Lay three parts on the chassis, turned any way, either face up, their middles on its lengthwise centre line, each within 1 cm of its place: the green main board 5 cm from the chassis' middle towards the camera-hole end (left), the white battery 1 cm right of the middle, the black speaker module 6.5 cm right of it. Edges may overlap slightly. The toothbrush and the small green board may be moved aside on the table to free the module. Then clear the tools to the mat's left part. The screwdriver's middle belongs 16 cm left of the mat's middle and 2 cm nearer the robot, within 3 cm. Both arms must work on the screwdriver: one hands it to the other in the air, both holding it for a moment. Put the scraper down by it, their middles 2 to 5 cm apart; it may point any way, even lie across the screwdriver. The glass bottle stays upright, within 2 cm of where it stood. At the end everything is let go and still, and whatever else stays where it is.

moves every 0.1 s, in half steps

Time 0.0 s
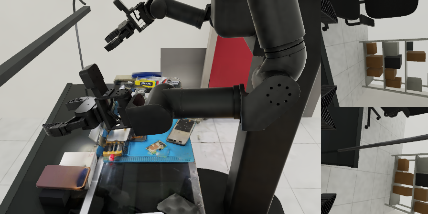C533 R434612545420559487484500599106e565570528 L422613404407528524525499597105e563570375

R517508487503488497500 L523506506493512496500
R533514471508474491500 L543512512483524491500
R559526453512456486500 L574520516471538486500e520460404
R575532438516444483500 L595524524463550482500e514446387
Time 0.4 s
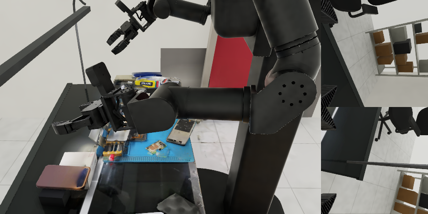C533 R443615537429565473461496592106e569565536 L433616406416540537545511589105e565564363

R593542433519438480500 L610530528458558479500
R597542425521434479500 L616528532458560477500
R599544425520432477500 L619528529458562477500
R598542423518430478500 L618526532458562477500
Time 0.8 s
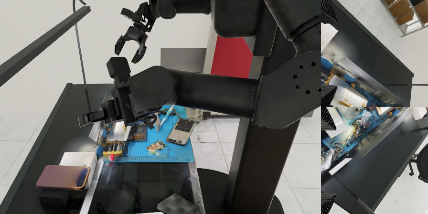C533 R462623522458579456422493562106e572555552 L457623412446567551580523555105e562552342

R592540431519434480500 L617530530458560477500
R585536435518440482500 L614526533458562479500
R564524448512454486500 L615526530458562479500
R547518461507466489500 L614524533460562478500
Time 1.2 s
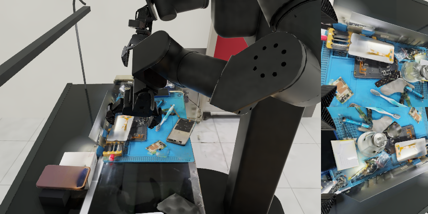C533 R477629511486588454404499528106e566549560 L482629416481589542598518507105e548545333

R521508479505482494500 L610522532462558478500
R507504494 L600522529463554480500
L577516527475542485500
L557514523482530489500
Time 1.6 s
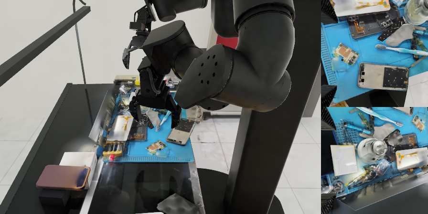C533 R479630509489588454403500523106e565549561 L500633421505597522595502470105e535550338

L527508507490516495500
L511504507
L499502498
hold
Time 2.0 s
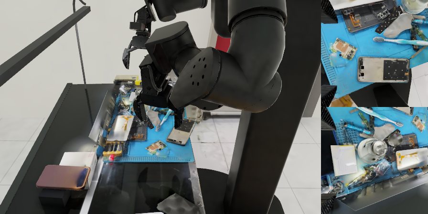C533 R479630509489588455403500523106e564549561 L502634422507598520594500466105e533552340

hold
hold
R500518492501496502495 L504506522500500500460
R499538482502490501495 L509508545502500499460
R499558469504488501495 L519512584508502498460
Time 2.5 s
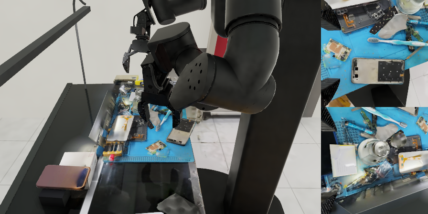C533 R479635508491589456402499518102e563551559 L503635428507598521594500466079e532556345

R499568461504486501500 L521518604508504498460
R499568461502490499500 L526520622507504496463
R496564466 L525522626509504495473
R496554472 L525522626510504497485
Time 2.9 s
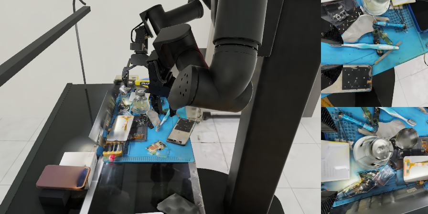C533 R479649501493590457401499513100e558557554 L508640453510596526593500463036e531567363

R499546475 L524522624508504498495
R498524486 L524520616507504496500
R500508492 L519520607507502496500
R497500497 L511532566
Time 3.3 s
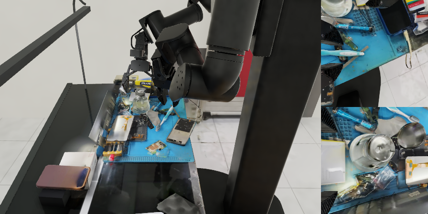C533 R479653499494590457401499513100e557559551 L512644475513594531592500461034e531572380

L507542529
L504530505
L503508503
L499498504
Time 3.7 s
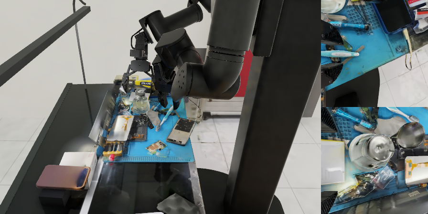C533 R479653499493590457401499513100e557559551 L513649477513594531592500461034e532573383

hold
hold
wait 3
R500506500 L502506499500502500500
R500512500 L502512499
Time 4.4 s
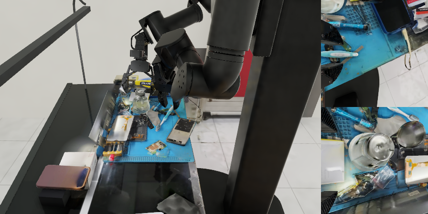C533 R478654499493590457401499513100e557559551 L513649477514594531592500461034e532573383

R502512499 L499510498
R502512499 L499510498
R500512500 L500512500
R501510502 L499510498
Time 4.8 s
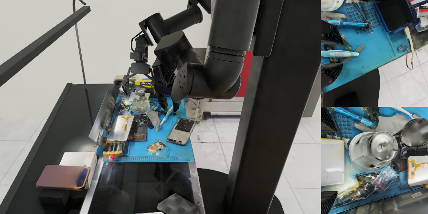C533 R478656499493590457401499513100e556560550 L513652477514594531592500461034e532573383

R500506500 L500510500
L500514500501502502500
L499510498e491498497
R501504502 L499504498e488498495
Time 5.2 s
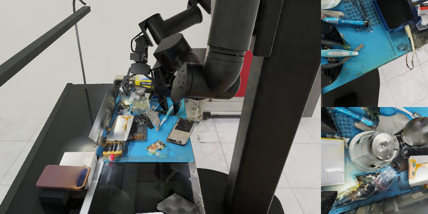C533 R478657499493590457401499513100e556560549 L513654477514594531592500460034e532573383

R500508500 L497502497
R502508499
R502508499
R500502500 L499500496500500500482
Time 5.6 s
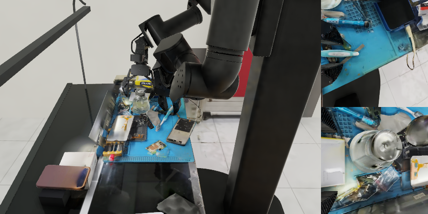C533 R479658499493590457401499513100e556560549 L513654477514594531592500460032e531573383

R500494500 L499500498500500500482
R500492500500498500475 L498500501500500500471
R502496501500498500475 L498498501500500500479
R501498504500500500479 L500500500500500500487
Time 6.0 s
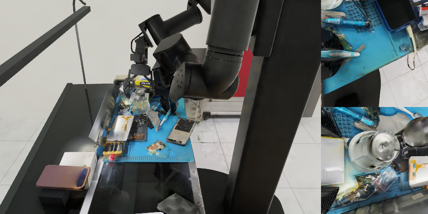C533 R478657498493590457401498512089e556560549 L513654477513594531592500460013e531573383

R501498502500500500487 L500500500500500500487
R501498502500500500487 L500500500500500500487
R501498502500500500487
R501494502 L500494500
R501488502 L500488500
R501486502 L500486500
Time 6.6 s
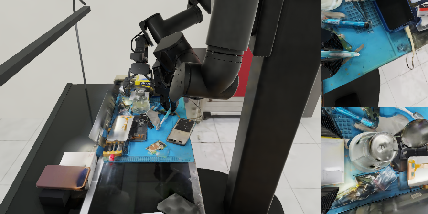C533 R479656498493590457401498512089e556560550 L513652477514594531592500460014e531573383

R500486500 L499488498
R500486500 L499486498
R500486500 L498486499e484496496
R501486502 L498486499e484496496
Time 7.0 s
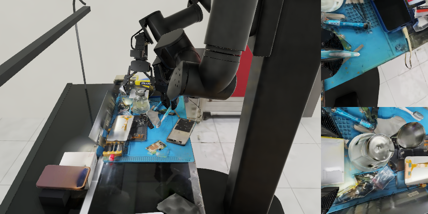C533 R478653498493590457401498512089e557559551 L513649477514594531592500460014e530573383

R500484500 L498486499
R500484500 L500486500
R500484500 L499486498
R501490502 L498488499
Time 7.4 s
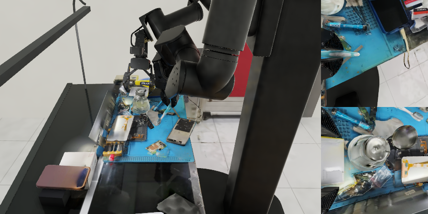C533 R478650498493590457401498512089e557558552 L513647477514594531592500460014e528572382

R501496502 L498494499
R502498499
hold
hold
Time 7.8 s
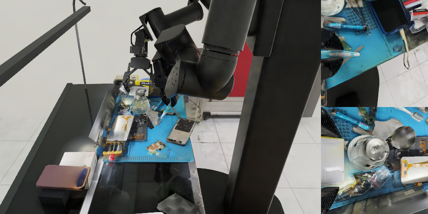C533 R479650498493590457401498512089e558557552 L513646477513594531592500460014e528572381

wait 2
R503492524 L499502475500506500490
R504486547 L498502451500512500490
R542484550500504500490 L496504416498518501490
R582486536500508500490 L493502398499522502490
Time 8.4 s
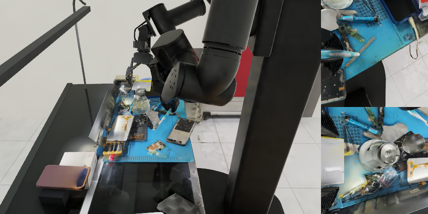C533 R484647506492590456401498514089e563553557 L513647464517594529587500450014e526568370

R615494501498512499490 L491504379499526502490
R626500475498514499490 L490504376499528502490
R618504434495512497490 L487504372499528502490
R598506410495512497490 L490502374499528502490
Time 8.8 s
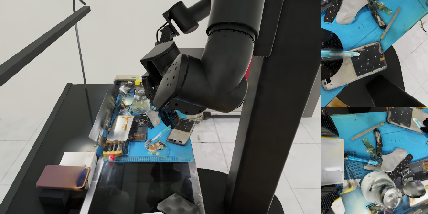C533 R505647500487589457403498524089e580547557 L512648439521595524574501433014e524557348

R567506380494510500490 L487504372499526502490
R548506367495508497490 L490504374498526501490
R533504359494508500490 L488506370496528501490
R527502358494508502490 L486506370497528503490
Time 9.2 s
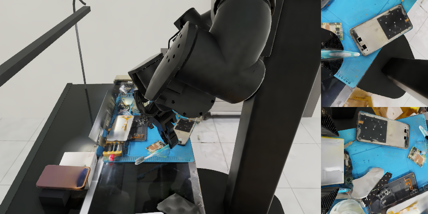C533 R514649475484589456405498531089e587554545 L511648413525595519558501419014e524542334

R531504359494508500490 L490508382497524503490
R529502358494510500490 L492508396496520501490
R529506374496508499490 L495520435498512501490
R526504386496506499490 L494534466
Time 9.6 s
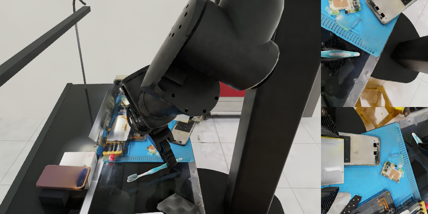C533 R520650450481588456407499537089e589561529 L510651395526596514548500412014e524534329

R516518428 L501532489
R510530457 L501524498
R502524487 L502512501500502500516
R500506492 L502504501500502500516
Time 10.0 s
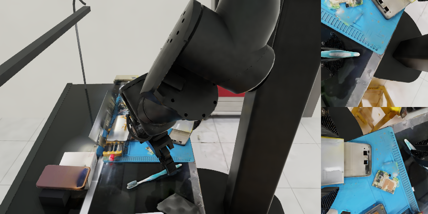C533 R522654443481587455407500538089e589563522 L510655394526596514547500412019e523536330

R498498494 L503486503501500498514
R498498494 L503470503501500498506
R499498496 L496462501
L496464501
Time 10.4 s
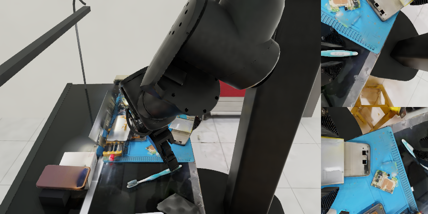C533 R521654443481587455407500538089e589563522 L510649394527595514547500412028e524534328

L497480503e510494493
Re494502508 L497494503e510502497
Re494502508
hold
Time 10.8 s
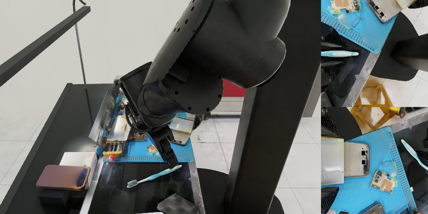C533 R521654442481587455407499538089e588563523 L510648394527595514547500412028e525533328

hold
hold
hold
hold
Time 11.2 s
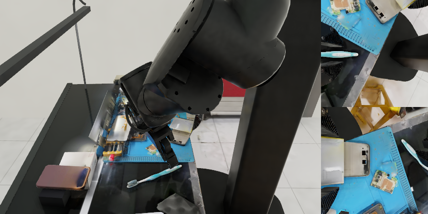C533 R521654442481587455407500538089e588563523 L510648395527595514547500412028e525533328

hold
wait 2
R503504495498504501490
R503510491
R507514494
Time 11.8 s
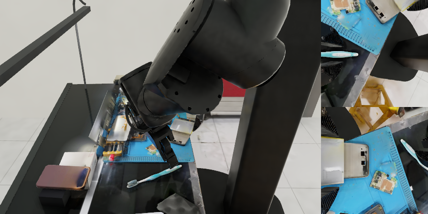C533 R522655441480587454408499539089e589563522 L510648395527595514547500412028e525533328

R501512498
R498506501499502498514
R498502501499502498509
R496482501500498500460
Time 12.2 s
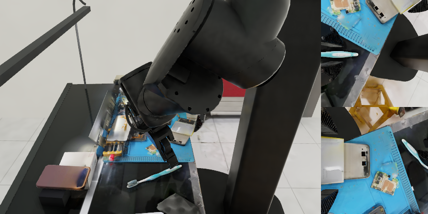C533 R522655441481587454408500539094e588564523 L510648395527595514547500412028e525533328

R497460503502496501460
R494468514507474504460
R494486523512452507460e423514565
R480498539520438511471e395514575
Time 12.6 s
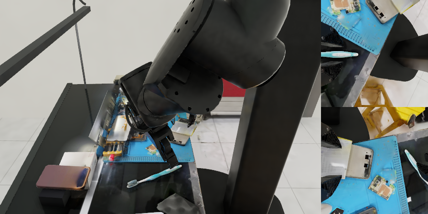C533 R522651445489590457401496516044e579565531 L510648395527595514547500412028e525533328

R479498542520430511481
R475498543520428513492 L494500521495496506529
R477502549522428512500 L487502539493490511529
R478502546522428512500 L482500580491484517521
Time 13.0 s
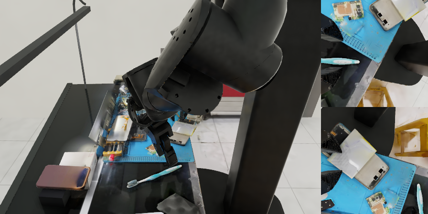C533 R518650454502595468408490463031e558564542 L506649399519598510552498415052e525537331

R477502549522430512500 L476504595485480521508
R477502549522430512500 L482500614490480522500
R475502549522430512500 L479502604488478522500
R475502549522430510500 L491512576491484513500
